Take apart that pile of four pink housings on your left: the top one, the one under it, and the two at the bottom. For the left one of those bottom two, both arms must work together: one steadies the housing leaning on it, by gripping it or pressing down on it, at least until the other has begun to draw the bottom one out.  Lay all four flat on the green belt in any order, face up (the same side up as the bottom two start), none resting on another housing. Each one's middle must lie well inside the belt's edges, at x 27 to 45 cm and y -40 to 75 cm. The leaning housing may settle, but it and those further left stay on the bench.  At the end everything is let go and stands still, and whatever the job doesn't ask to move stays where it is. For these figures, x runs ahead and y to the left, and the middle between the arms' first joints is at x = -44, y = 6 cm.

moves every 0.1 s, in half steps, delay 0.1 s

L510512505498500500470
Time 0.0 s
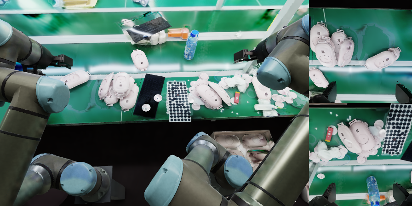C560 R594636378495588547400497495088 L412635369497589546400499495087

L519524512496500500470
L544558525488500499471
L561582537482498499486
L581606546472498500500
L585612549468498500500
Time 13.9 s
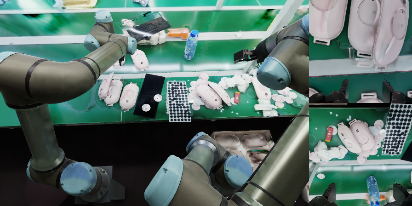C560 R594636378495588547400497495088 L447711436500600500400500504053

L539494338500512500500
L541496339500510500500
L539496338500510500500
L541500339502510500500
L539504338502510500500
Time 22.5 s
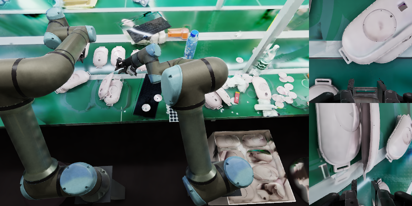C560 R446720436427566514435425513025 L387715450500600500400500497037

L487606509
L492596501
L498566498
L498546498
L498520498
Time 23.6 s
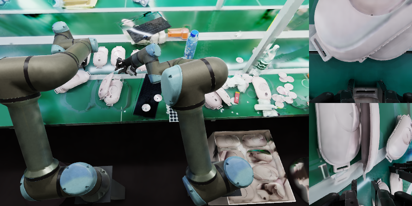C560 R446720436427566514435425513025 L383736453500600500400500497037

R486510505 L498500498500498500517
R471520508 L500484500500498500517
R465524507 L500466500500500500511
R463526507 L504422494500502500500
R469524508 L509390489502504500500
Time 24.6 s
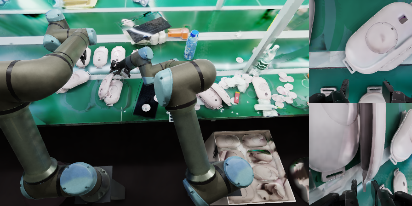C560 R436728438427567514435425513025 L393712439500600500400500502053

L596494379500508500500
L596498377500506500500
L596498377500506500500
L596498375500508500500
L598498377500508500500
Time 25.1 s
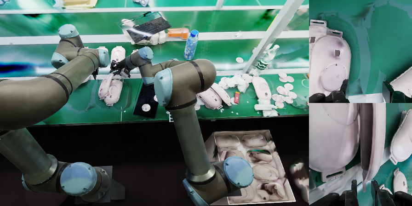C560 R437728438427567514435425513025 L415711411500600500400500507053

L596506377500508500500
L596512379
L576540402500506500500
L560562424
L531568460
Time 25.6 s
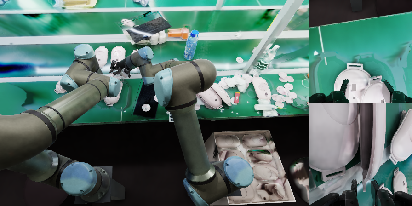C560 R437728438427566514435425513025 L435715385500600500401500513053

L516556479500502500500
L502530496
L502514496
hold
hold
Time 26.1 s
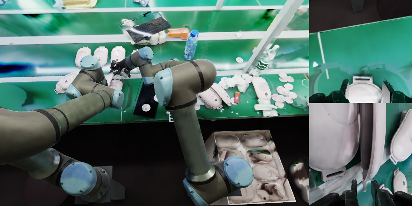C560 R437728438427566514435425513025 L437723382500600500401500514053

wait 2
R500500500500498500476 L500508500
R500498500500498500476 L502518500
R500500500500500500477 L502540498
R498498500500500500493 L504556498
L502552498
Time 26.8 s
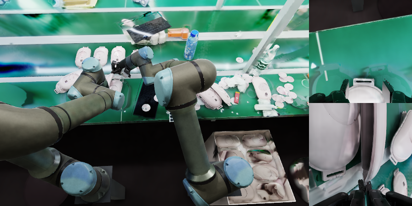C560 R437728438427566514435425512005 L438728382500600500401500514053

L502538500
L500522498
L500518500
L500510500
L500504500
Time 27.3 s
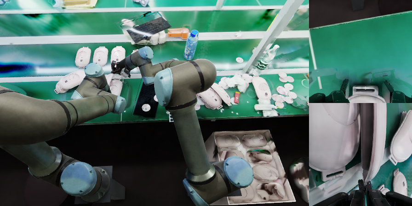C560 R437728438427566514435425512005 L438735381500600500401500514053

hold
hold
L500500500500502500460
L500500500500502500460
L500500500500502500460
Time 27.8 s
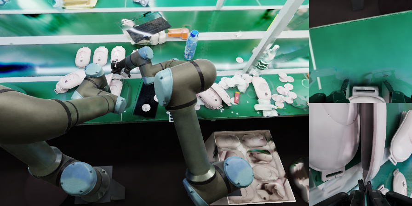C560 R436728438427566514435425512005 L438735381500600500401500514045

L500500500500500500463
L500500500500500500464
L500500500500500500464
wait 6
L508500495
L519498491
L542496481
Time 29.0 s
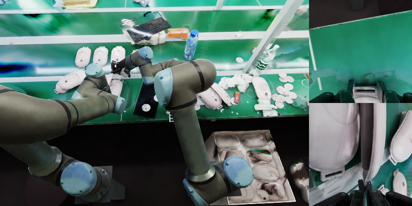C560 R436728438427566514435425512005 L439735381500600500401500515037

L556494476
L564494471
L562494471
L550494478
L537496483
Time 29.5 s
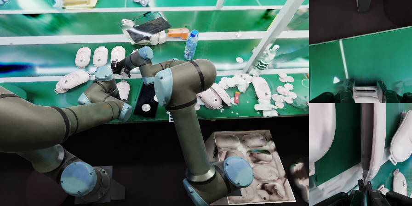C560 R436728438427566514435425512005 L451734375500600500401500515037

L517498493
L506500496
hold
hold
R502500500500500500522
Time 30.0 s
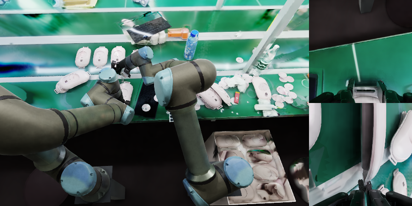C560 R436728438427566514435425512005 L455734374500600500401500515037

R502500500500500500522
R512490499500500500522
R522482496500500500509
R555458490
R579442488
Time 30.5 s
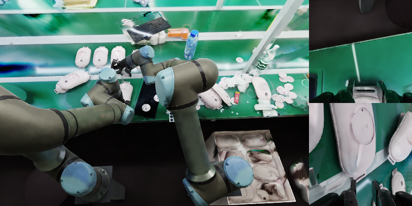C560 R438726437426566514435425512027 L455734374500600500401500515037

R609428486 L500482500
R621428485 L500466500
R623434485 L498420506500498500490
R615442487 L493390510
R581460492 L465386531502494500490
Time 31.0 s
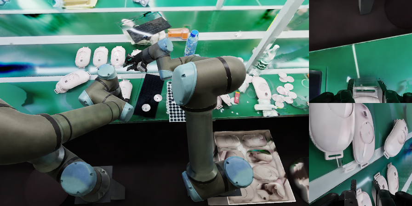C560 R463710434426566514435425512027 L454725374500600499401500514037

R557474494 L440408548
R522492498 L404450575500494500490
R512498499 L387474588500494500490
L372498596500492500490
L374498597500494500490
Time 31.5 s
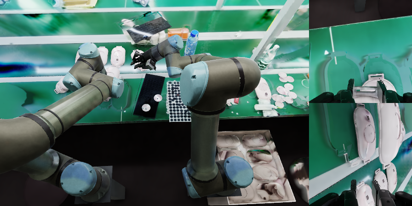C560 R473705433426566514435425512027 L436710388500600500400500510037

L374500599500494500490
L374500597498494500490
L372502596500492500490
L372502596500494500490
L372502598500494500490
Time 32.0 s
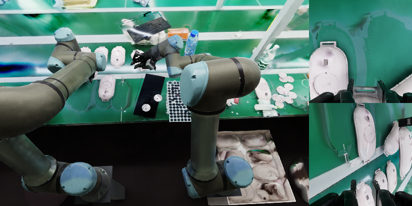C560 R473705433426566514435425512027 L407710410500600500400500504037

L374500599498494500490
L374500597500494500490
L374500597500494500490
L372502596
L372504598500494500490
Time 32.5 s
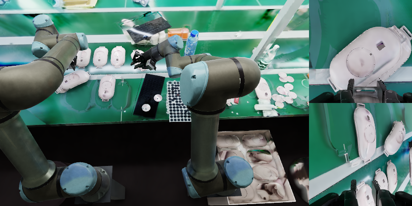C560 R473705433426566514435425512027 L378710433500600500400500500037

L381522591
L389540584500496500490
L425576556
L455598533
L487604509
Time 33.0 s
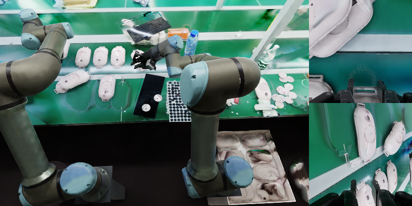C560 R473705433426566514435425512027 L354719451500600500400500497037

L496596504
L502568498
L502546500
L502520500
L500510500
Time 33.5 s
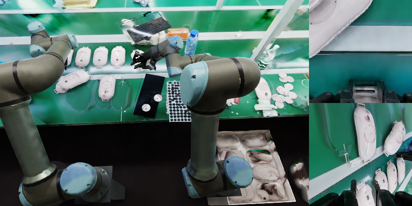C560 R473705433426566514435425512027 L353735452500600500400500497037

hold
hold
hold
L502502500498500500517
L502502500498500500517
L502490500500500500517
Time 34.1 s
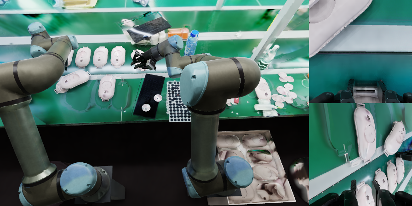C560 R473705433426566514435425512027 L353736451500600500400500497039

L502476500500500500511
L502444500
L500420502
L500402504
L500402502
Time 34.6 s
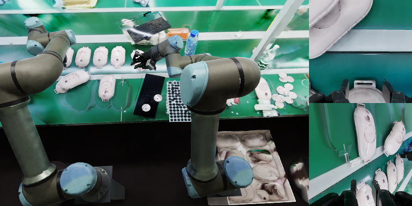C560 R473705433426566514435425512027 L353727451500600499400500497053

L502424502
L500446502
L500474502
L500484502
L502494500
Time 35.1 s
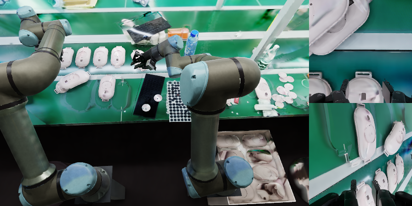C560 R473705433426566514435425512027 L353714451500600499400500497053

L502494500
hold
hold
hold
hold
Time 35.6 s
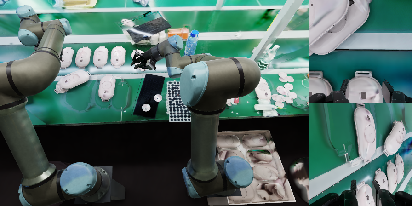C560 R473705433426566514435425512027 L353713452500600500400500497053

hold
hold
hold
hold
hold
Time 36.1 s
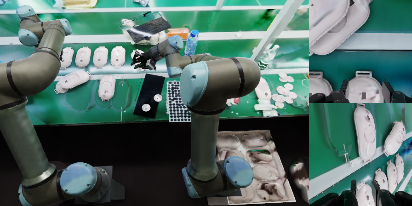C560 R473705433426566514435425512027 L353713451500600499400500497053

hold
hold
hold
hold
hold
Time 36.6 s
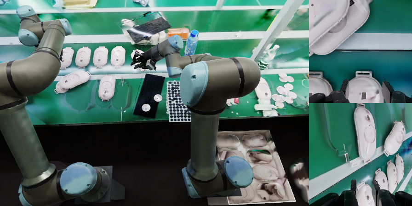C560 R473705433426566514435425512027 L353713451500600499400500497053

done
